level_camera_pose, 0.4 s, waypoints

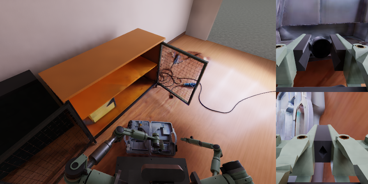R 460 1362 545, -64 61 47, 67 74 -4, 0. L 200 1346 434, 20 98 -3, 98 -20 -6, 26. Camera 1455, -1 74 67, 100 1 0
R615840386436561547567574496000 L550836358520598497598480494026

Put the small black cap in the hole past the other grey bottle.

L544822361520598497598480494012
